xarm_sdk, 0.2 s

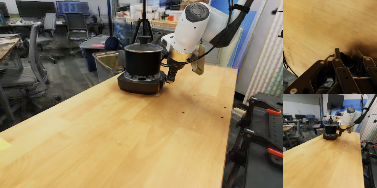R 559 -77 47, 38 -42 -82, -27 80 -53, 27. Camera 245 587 331, 52 -73 -45, -81 -59 1
arm.set_servo_cartesian([558.9, -76.9, 47.4, -147.1, 11.3, -154.4])
arm.set_gripper_position(266)

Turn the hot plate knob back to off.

arm.set_servo_cartesian([561.0, -75.2, 47.3, -146.8, 11.8, -154.8])
arm.set_gripper_position(6)
